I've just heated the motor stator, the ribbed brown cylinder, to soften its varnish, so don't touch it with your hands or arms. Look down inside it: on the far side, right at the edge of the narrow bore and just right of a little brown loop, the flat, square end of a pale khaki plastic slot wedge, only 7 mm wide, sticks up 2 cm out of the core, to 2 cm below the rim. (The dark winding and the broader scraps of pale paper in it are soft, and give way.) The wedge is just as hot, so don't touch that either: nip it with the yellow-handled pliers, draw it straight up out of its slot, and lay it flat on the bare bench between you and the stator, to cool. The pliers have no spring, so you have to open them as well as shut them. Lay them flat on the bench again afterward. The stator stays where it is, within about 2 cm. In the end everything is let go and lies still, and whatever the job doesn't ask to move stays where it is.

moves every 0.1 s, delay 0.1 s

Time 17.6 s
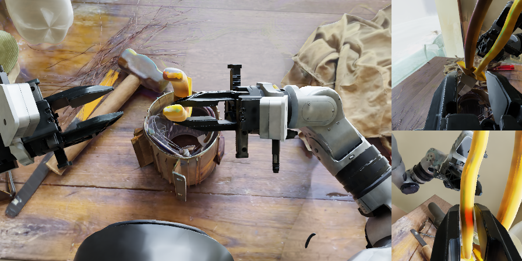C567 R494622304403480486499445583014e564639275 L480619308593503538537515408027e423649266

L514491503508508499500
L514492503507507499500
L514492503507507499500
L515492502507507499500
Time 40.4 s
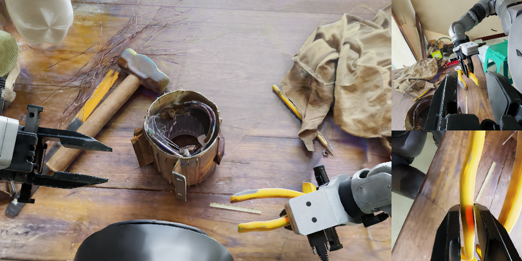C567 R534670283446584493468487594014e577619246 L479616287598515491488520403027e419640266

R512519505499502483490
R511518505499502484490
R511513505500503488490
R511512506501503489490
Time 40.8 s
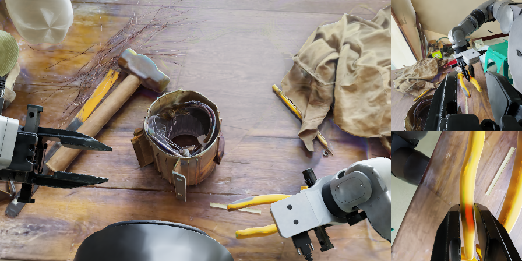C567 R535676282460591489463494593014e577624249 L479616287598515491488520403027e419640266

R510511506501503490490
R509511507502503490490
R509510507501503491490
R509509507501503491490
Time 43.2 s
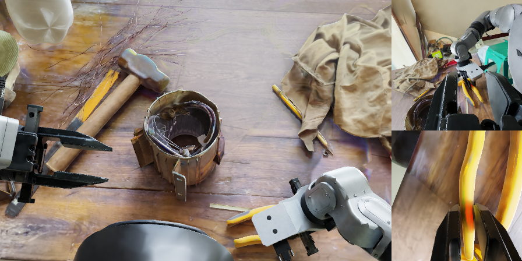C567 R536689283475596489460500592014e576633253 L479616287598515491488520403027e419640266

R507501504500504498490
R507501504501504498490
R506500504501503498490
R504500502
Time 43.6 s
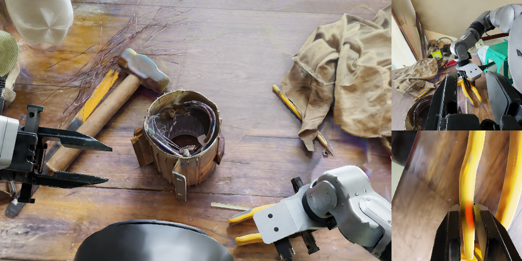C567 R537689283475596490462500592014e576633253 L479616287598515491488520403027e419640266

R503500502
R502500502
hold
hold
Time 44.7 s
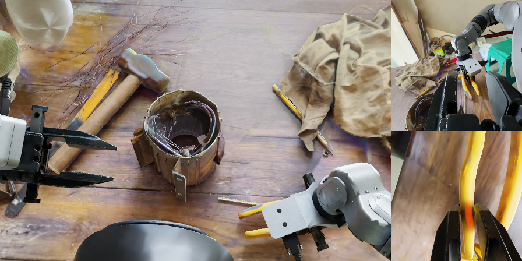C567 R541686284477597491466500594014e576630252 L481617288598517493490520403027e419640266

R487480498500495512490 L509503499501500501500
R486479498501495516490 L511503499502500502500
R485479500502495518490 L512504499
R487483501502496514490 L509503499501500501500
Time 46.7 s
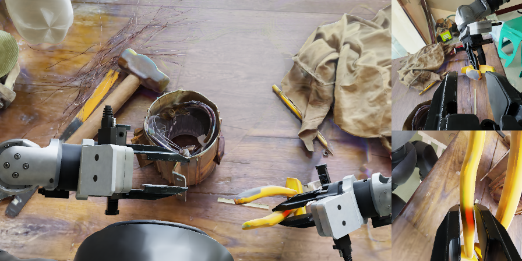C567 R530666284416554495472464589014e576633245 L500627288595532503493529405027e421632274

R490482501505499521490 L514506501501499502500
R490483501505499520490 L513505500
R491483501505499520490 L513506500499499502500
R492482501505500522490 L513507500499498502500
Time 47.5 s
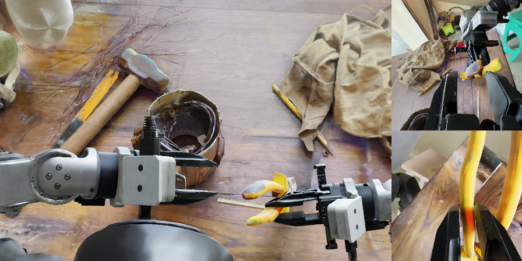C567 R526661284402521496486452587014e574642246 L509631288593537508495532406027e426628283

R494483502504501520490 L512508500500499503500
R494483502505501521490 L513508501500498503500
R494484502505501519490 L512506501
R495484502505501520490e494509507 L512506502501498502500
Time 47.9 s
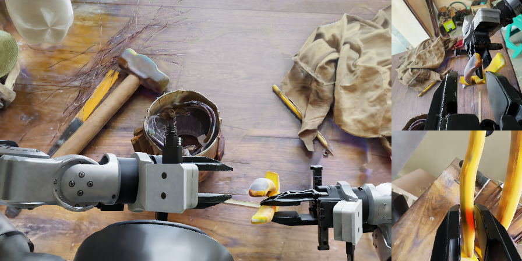C567 R524659284400502496496449586014e571648247 L513634287591540509495534406027e431627288

R495484502505501521490e493509507 L513505503501498502500
R496485502504502520490 L512504502501498502500
R498488501503502513490 L512505503
R500490502503502507490 L513505504
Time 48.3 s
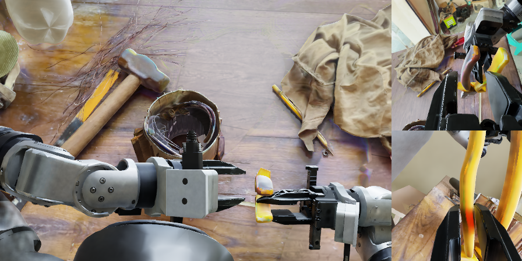C567 R522656285401485496505447585014e569651248 L517636287590542512496535406027e437626292

R499492501503501505490 L513503504
R499492501503501505490 L514503506
R499492501503501505490e502495505 L515502506
R499493501503501504490e503494506 L514501505
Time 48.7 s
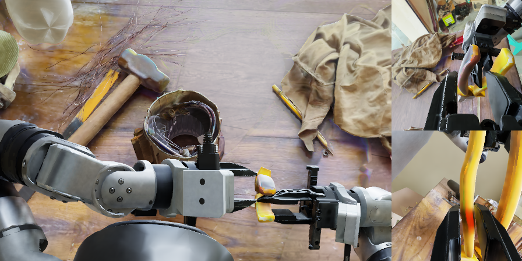C567 R522655285402482496506446584014e569651249 L521639288589543511495533406027e442627295

R500495501501501503490 L514501506
L515502506
L514501505
R500500501497500500490 L509500510496499502500
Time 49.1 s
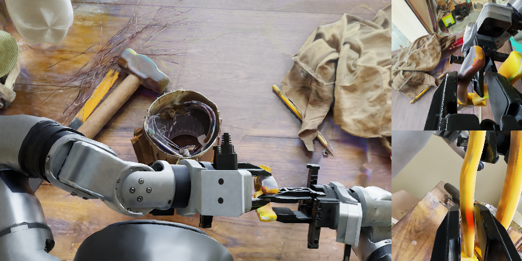C567 R522654285402480497509445583014e569650250 L526641288589543511496533406027e446629297

R500501503494500500490 L505499514490499504500
R500501502494500500490 L503497513490499503500
R500502503493500500490 L502497511488500504500
R500502503492500500490e504493505 L502497513487500504500
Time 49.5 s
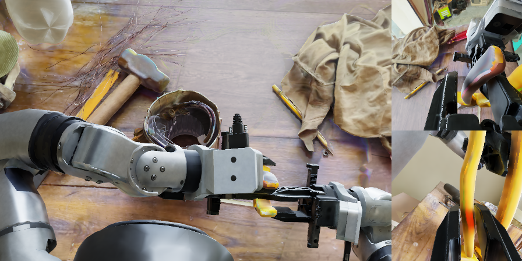C567 R522654286402479498510450586014e570650250 L527643292587549508496523403027e448628298

R499502502493499500490e503493506 L502496512489499503500
R500502502493499500490 L503497512488500503500
R500503502493500501490 L503498511488501504500
R500503502493500500490 L503498511489500503500
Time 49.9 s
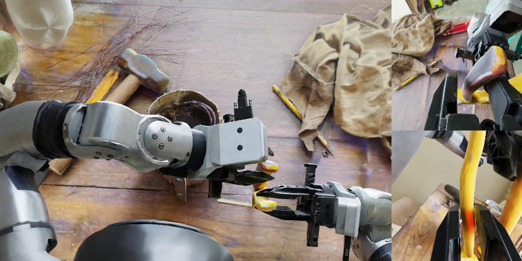C567 R522654286403477500510457590014e570648251 L527644296583556501496507400027e449627298

R500502502494500499490 L503498511490500503500
R500502502494500499490 L503498510491501503500
R500502501494499499490 L503498510491501503500
R500502501495499500490 L502498509492500502500
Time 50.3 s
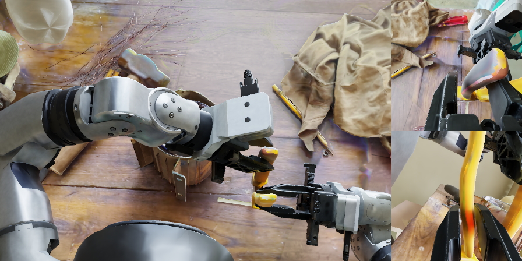C567 R522655287403477502511464593014e571648251 L527645300580560493496493400027e451625299

R501502501495499500490 L503498508493501502500
R500501501496500500490 L503497507494501502500
R500501501496499499490 L503497506495501501500e510499502
R500501501497499499490 L503497505496501501500e509500502
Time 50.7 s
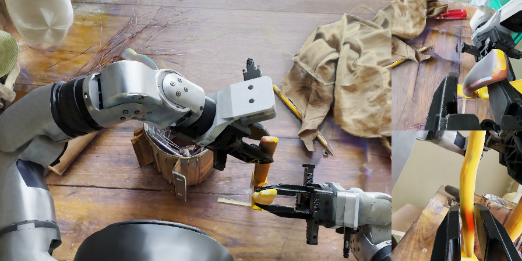C567 R522655288403476503511469594014e571648251 L527647303577563486497482402027e454625300

R500502500497499499490 L503495505496501500500
R500501501497500500490 L503495506496501500500
L503494504
R500501500498500499490e502495504 L504495502498502500500
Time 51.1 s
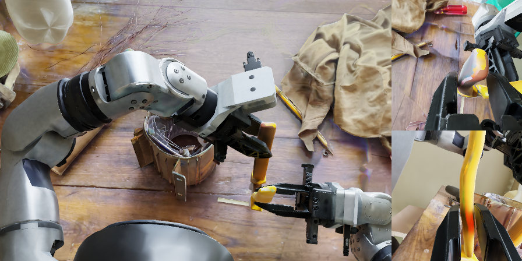C567 R522655288403476504511472595014e571647251 L527648305575564482498475403027e456625300

R501501500498499499490e502494505 L504494502498502500500
R501501500498499499490 L504494503497502500500
R500501500497500500490 L504495503497501500500
R500502501497500500490 L504496503497501500500
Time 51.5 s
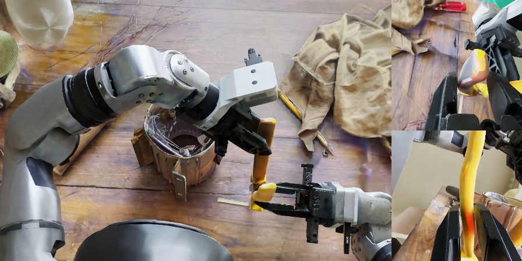C567 R522655288403476504511475596014e571646252 L527649306573564479498470405027e457624300

R500502501497500500490 L504495502497502500500
R500501501497500500490 L504495503497502501500
R500501501497500499490 L504495503497502500500
L504494502
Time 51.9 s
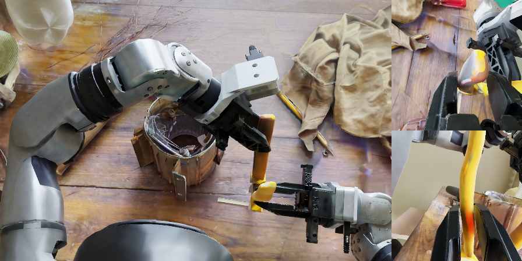C567 R522656289403475505511477597014e571646252 L527651307572565475499464407027e459624300

L504493500
L505491498502502498500
L506490498502502498500
L505490498502502498500
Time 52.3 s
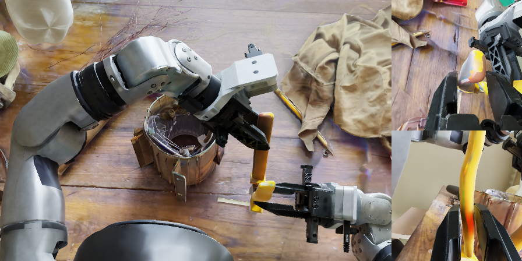C567 R522656289403476505511479597014e572646252 L527651308571565474500463407027e459623300

L505491498502502498500
L504493498
L503494499
L502496499
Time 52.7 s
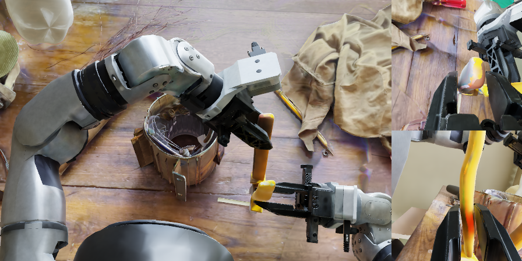C567 R522656289403476506511479597014e572645252 L528650308571565474498464407027e460623300

hold
hold
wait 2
R502501500 L502501499
R504501499 L504501499
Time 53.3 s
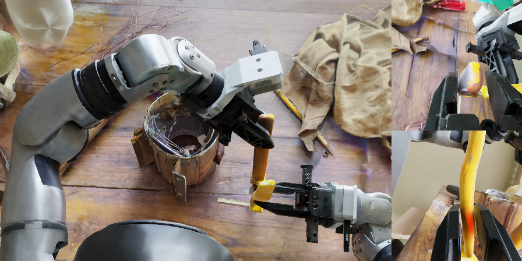C567 R522656289403476506511479597014e572645252 L528649308572565474498465407027e460622300

R505502499 L505502498
R505502499 L505502498
R505502499500502500490 L504501499499501500500
R505502499 L504501498
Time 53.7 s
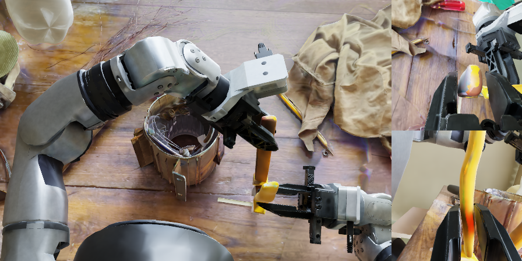C567 R523656288403476505510479597014e572645251 L530649307572565474497465406027e461623300

R505502499 L504502499
R506503499 L504504500
R506503499 L504504500
R504502500 L502503500
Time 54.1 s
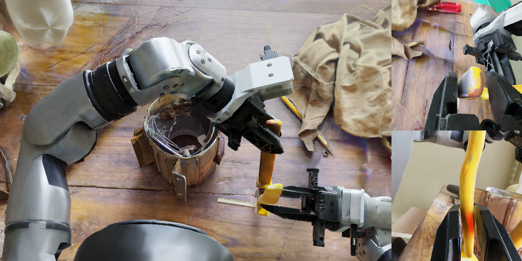C567 R524657288403476506511480597014e572646251 L532649306572564472496464407027e463623300

R502503500 L500504501
R501504500 L499505501
R501505500 L499507502
R501505500 L499508501
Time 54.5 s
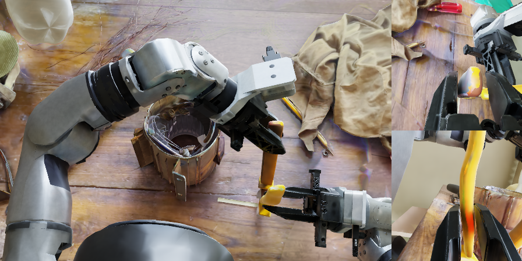C567 R525657288403476506511479597014e572646251 L532650306572564473496464407027e463623300

R501505500 L499508501
R501505500 L499508500
R500505500 L499508500
R500505500 L499508500
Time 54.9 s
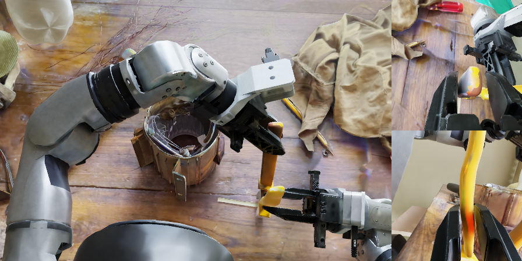C567 R525659288403476506511480597014e571647251 L532651306572564473496464407027e463624300

R500504500 L499507500
R501503499 L499505500
L499504499
L499504499
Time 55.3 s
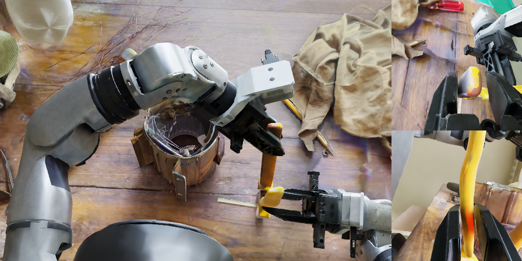C567 R525660288403476506511479597014e570648251 L532652307572564473496464407027e463624300

L499503499
L499502500
hold
hold
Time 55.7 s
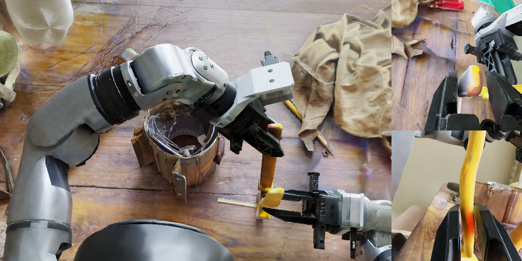C567 R525660287403476506511479597014e570648251 L532653306572564473496464407027e463625300

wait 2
R500501501 L500501500
R500502501 L500502500
R500503500 L500503500
R500503500 L500503500
R500500500 L500500500
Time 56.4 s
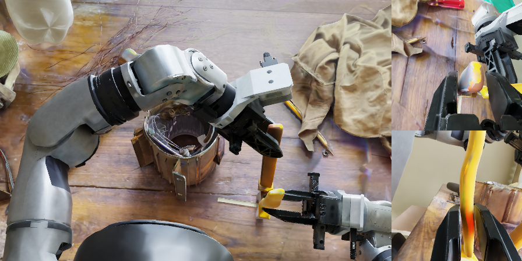C567 R525660287403476506512479597014e570649251 L532654306571564472497463407027e463625300

R500500500500500500490 L500500500
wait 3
R499500502497500500490 L500496497504500500500
R499499504495500500490 L500493493509500499500
R499499505493500500490 L500491489511501498500
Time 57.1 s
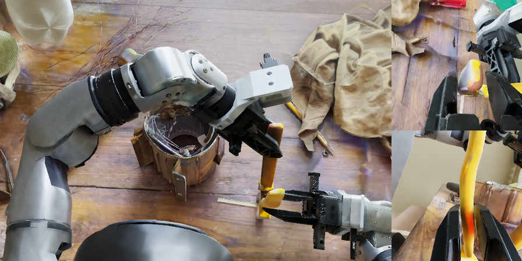C567 R525660288403475507512479597014e570649251 L532654306571566475497467406027e462625300

R500500504492499500490 L500491487511501498500
R500500505492500500490 L501492486510501498500
R500500506491500501490 L501492485510502498500
R500501505493501500490 L501493488506502498500
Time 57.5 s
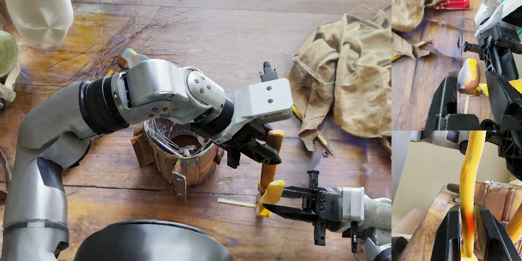C567 R525660289403475507511486598014e571647251 L531652304572568485497481402027e460626300

R500501504495501500490 L502494491502502498500
R496494501497502499490 L498487492499502497500
R491486499498502499490 L493479491499502497500
R485487494499501499490 L488482490499503497500
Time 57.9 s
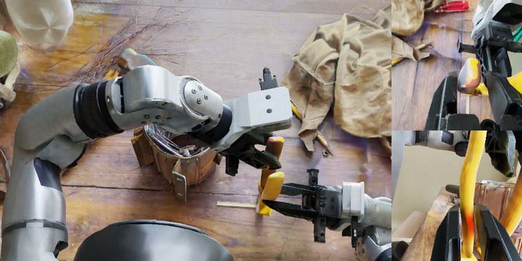C567 R525658290404475510513491599014e571646251 L530650302573567488497485401027e458626300

R483493494500502500490 L487488490499504498500
R482498493500503500490 L487493489499505497500
R483499492 L487494489499505497500
R486499493500502499490 L490495489499505497500
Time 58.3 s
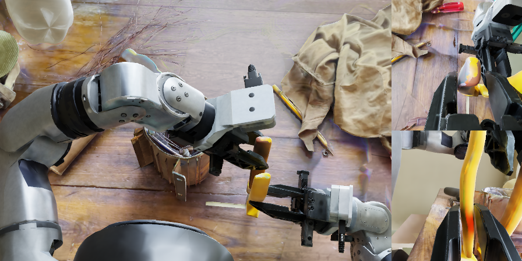C567 R519655288404475513516491598014e573644249 L525647300574566486494485401027e454625300

R486500494500502499490 L491495490499504496500
R486501494500503499490 L491496490499504496500
R486501494 L490496490499504496500
R486500494499503500490 L491496491499505497500
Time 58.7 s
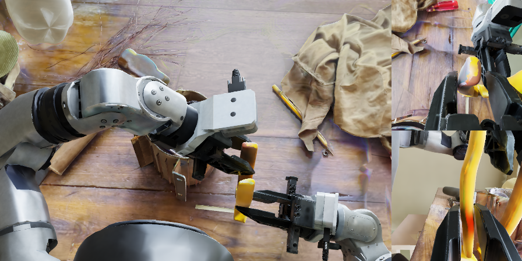C567 R515655286404476516519490598014e573644248 L521647298575564483491485402027e449626298

R487500495 L492496492499504497500
R488500496499502501490 L493497492499504497500
R492501497 L496497493499503497500
R492502497500501500490 L496498493499503497500
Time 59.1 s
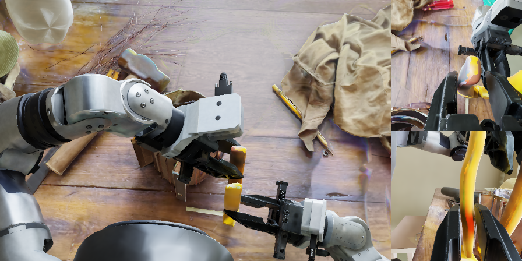C567 R511655285405476518521490597014e573644247 L517647297576563481488485402027e445627297

R493502497 L497498493499503498500
R492502496499502500490 L496498493499504498500
R492502497e497506493 L497499493499504498500e497507498
R492503497 L497499494499503497500e497508498
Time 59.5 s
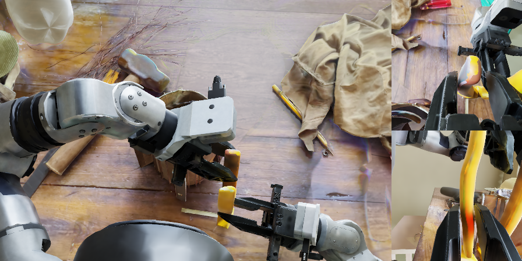C567 R509656284405476520523490597014e572645247 L515647296576562480487485402027e443628296

R493502498 L497498495499502497500
R494502497 L497498494499503498500
R493502497500501500490 L497498493499503498500
R494503498 L498499494499503498500
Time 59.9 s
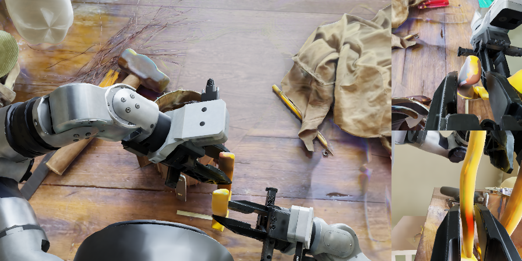C567 R507656284405476520523490597014e571647245 L514648295576561479486485402027e442630295

R495504498 L499501495499502498500
R497505499 L500501496
R497506499 L500502495
R497506498 L500502495
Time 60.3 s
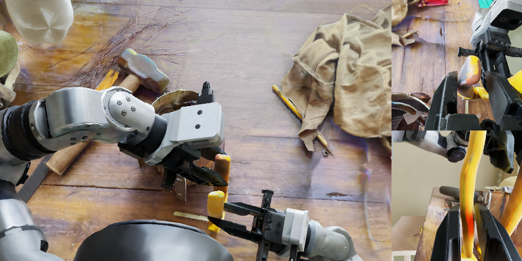C567 R506658284405476521524490597014e571648245 L513649295576561479485485402027e440631294

R497506498 L500503495499502498500
R497504498 L501501495499503498500
R498503498 L501499495499502499500
R498502498 L502498495
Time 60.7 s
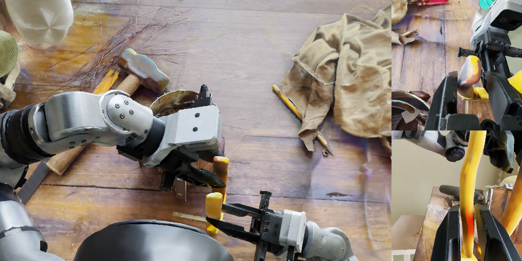C567 R505659284405476521524490596014e570650245 L512650295577561479485485402027e439632294

R498501498 L502498495
R498501498 L502498495498503499500
R498501498 L502498495499503499500
R499501498 L501498496
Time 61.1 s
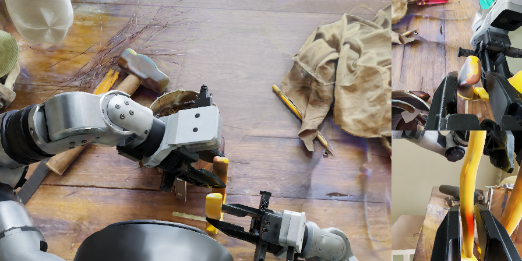C567 R505659283405476521525490596014e570650245 L512650295576561479485485402027e439632294

L501498497
L502498497
L501499498
hold
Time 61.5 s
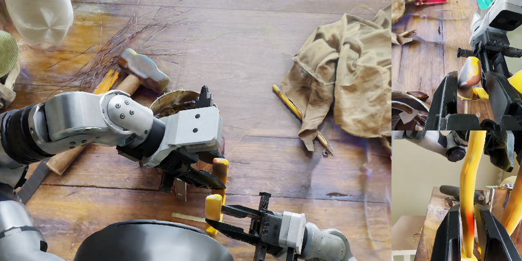C567 R505659283405475521524490596014e570650245 L512650294576561478484485402027e440632294

hold
hold
hold
R499501499502500499490 L502501504495500500500
R499501497505500499490 L503503509490500502500
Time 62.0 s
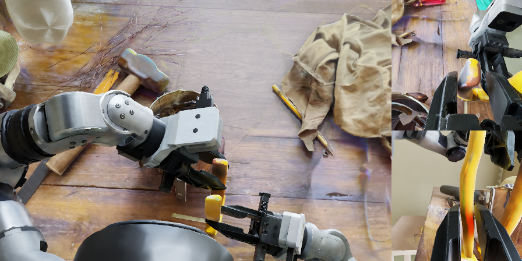C567 R505659283405475521524490597014e570650245 L512650294576560477483484403027e440632294

R501495497506500499490 L504498512489499501500
R503488497506500498490 L503493514492496501500
R506482498507499498490 L502486510501494498500
R506476497509498499490 L502482505507494496500
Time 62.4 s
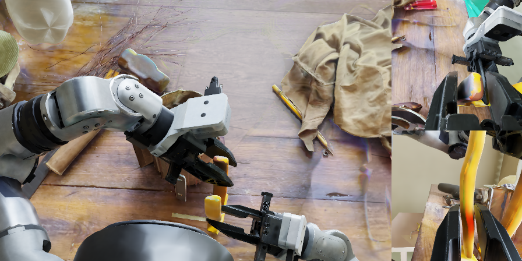C567 R506658283405478522526487596014e571648244 L515647295577556468480474406027e442631295

R505480498511498499490 L501482499514495493500
R505485499513498499490 L500485496518496491500
R503490499510498500490 L499491499513496494500
R505491500511498499490 L499493498514496494500
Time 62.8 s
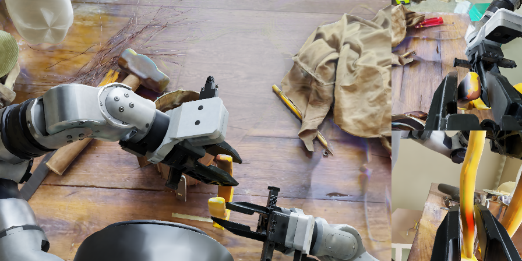C567 R507654283404479519524478595014e573645245 L516641293582552477480488403027e441631295

R505492500512498498490 L499494498515495493500
R506491500514498497490 L499493496519496491500
R506491500515498497490 L500493495520496490500
R507491500515498497490 L500493497521495490500
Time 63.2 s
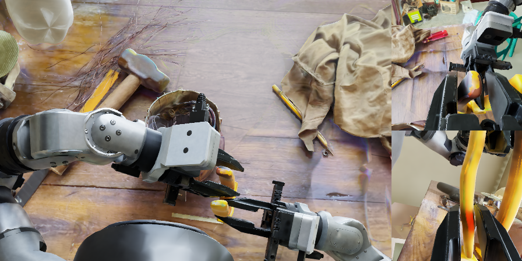C567 R508653283403480516522468592014e573644246 L516639289588546484479506402027e438633292

R507492500515498497490 L500494498521495490500
R511494502511499494490 L495494500514496494500e494509493
R516496504507500491490 L490494504507496498500e492504492
R519498505504501489490 L486494507503496501500
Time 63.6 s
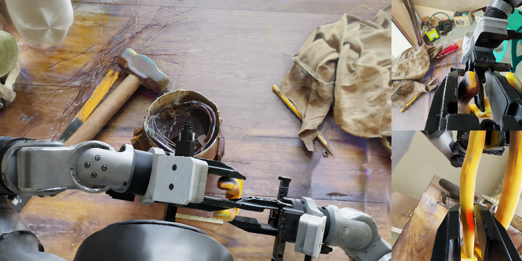C567 R511652283402486511516456588014e574642246 L516636285593536493482527405026e435636290

R517497505503501491490e505485497 L486496509501495501500
R515498504503500491490e504486497 L485497508500495501500
R515498504503500491490 L485495508500495501500
R516499504502500489490 L484493508500496501500
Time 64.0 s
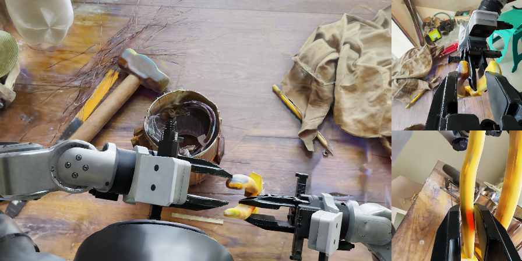C567 R516654284401499512511454588013e576636245 L511633285593537494482529406026e432635287

R516499503502500490490 L485493508499496500500
R514500503501500490490 L484493509499495500500
R513500502501499491490 L484492509499495500500
R512501502500499491490 L483491509500495500500
